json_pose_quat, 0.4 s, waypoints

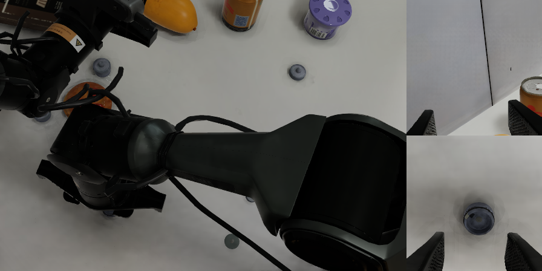R 176 61 52, 0 1 -100, -27 -96 -1, 41. L 462 36 184, 86 -51 -7, -51 -86 -8, 50. Camera 3 -6 708, 39 -10 -92, -1 -99 10
{"right": {"position": [0.176, 0.061, 0.052], "rotation": [0.005, -0.991, 0.135, -0.002], "gripper": 0.041}, "left": {"position": [0.462, 0.036, 0.184], "rotation": [0.153, 0.699, -0.219, 0.663], "gripper": 0.050}}

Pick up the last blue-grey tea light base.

{"right": {"position": [0.174, 0.058, 0.020], "rotation": [0.004, -0.990, 0.138, -0.003], "gripper": 0.042}, "left": {"position": [0.462, 0.033, 0.185], "rotation": [0.157, 0.699, -0.218, 0.663]}}
